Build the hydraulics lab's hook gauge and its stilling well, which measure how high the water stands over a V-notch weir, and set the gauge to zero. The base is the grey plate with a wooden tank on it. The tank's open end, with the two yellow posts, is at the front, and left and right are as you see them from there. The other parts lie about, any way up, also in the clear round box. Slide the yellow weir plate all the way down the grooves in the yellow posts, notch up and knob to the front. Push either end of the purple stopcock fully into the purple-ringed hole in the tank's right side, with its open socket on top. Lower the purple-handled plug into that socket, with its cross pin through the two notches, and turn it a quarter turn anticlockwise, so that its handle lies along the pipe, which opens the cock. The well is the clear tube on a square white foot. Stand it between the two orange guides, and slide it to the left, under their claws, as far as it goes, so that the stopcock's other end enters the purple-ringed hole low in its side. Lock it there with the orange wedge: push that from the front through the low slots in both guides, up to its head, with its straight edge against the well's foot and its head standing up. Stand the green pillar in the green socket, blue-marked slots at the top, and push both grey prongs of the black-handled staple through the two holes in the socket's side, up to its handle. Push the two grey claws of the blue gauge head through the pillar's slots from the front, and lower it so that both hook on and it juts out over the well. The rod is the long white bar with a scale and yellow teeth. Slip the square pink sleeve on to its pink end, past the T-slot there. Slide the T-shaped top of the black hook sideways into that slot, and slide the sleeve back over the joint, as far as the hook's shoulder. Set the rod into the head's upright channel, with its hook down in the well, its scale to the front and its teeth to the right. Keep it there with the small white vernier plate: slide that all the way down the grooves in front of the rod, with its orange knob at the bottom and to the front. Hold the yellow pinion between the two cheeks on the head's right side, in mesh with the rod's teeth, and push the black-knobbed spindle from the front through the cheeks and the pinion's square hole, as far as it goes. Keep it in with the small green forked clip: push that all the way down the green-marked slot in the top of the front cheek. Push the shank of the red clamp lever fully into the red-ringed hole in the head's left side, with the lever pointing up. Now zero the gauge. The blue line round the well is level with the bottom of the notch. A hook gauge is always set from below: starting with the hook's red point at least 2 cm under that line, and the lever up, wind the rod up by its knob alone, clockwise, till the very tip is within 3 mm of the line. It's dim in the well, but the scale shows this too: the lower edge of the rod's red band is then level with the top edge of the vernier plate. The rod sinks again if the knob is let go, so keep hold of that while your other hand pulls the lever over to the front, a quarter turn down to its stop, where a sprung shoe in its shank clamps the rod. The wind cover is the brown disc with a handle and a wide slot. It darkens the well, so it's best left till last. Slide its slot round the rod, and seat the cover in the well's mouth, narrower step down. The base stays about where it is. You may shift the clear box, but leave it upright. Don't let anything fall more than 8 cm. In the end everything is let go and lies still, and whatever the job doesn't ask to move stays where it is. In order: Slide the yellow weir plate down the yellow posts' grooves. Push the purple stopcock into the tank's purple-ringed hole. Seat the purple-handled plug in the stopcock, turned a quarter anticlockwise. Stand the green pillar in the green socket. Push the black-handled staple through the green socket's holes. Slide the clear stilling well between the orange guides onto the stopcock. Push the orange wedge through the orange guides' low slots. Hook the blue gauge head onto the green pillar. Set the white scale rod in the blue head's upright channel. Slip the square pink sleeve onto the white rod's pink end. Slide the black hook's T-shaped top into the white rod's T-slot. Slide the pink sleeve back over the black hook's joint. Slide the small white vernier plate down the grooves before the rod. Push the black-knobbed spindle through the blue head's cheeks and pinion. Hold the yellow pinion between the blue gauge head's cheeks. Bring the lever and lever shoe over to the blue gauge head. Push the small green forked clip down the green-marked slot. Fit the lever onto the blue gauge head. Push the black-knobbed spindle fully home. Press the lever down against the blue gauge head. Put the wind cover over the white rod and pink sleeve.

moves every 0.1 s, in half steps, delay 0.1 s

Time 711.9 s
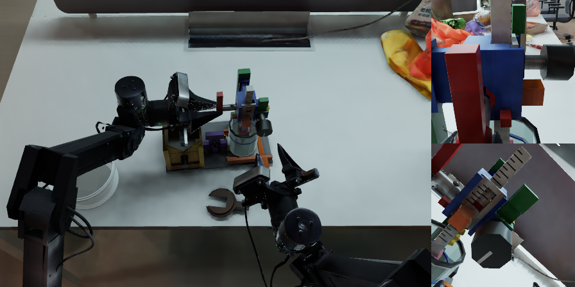C559 R527670348483497599575435511049 L502672376599501511511502401018

L503496503
L504496501
L504496499
L504498499
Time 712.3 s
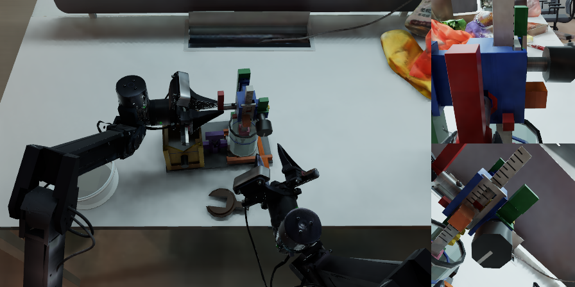C559 R527670348483497599575435511049 L503672377599501511511503401018

L504500499
L506500500
L506498500
L508498500
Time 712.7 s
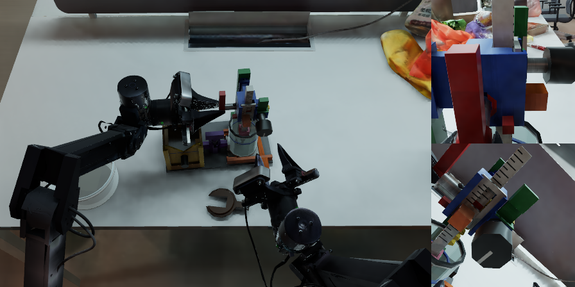C559 R527670348483497599575435511049 L504672377599501511511503401018

L506498500
L504500499
hold
hold
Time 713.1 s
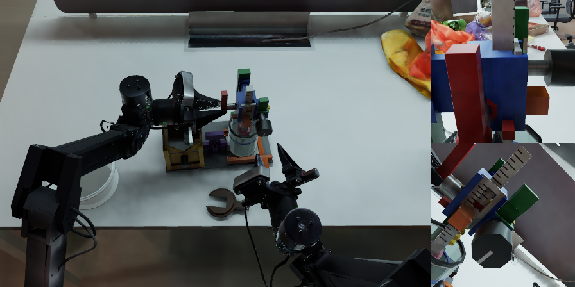C559 R527670348483497599575435511049 L504672377599501511511503401018

hold
L504500499
L510500499
L513500501
L513498501
L508498500
L504500499
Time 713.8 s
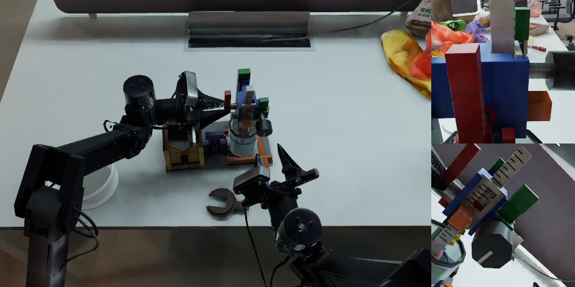C559 R527670348483497599575435511049 L506672377599501511511503401018

hold
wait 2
R497498528500502498500 L502500500502500501514
R494496551501506498500 L500500500502500501513
R496498542 L500500500502500501511
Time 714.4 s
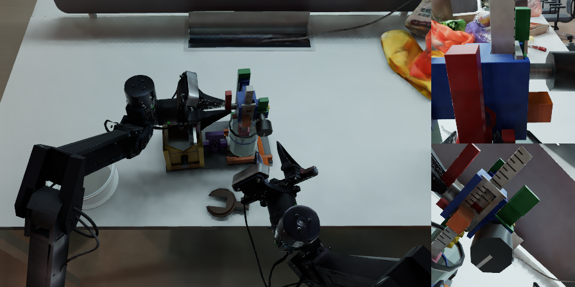C559 R526669351484496599575435510049 L507672377599501511511503401024

R496500534499504496500
R495498536
R497498530
R498502523499502496500 L489496499
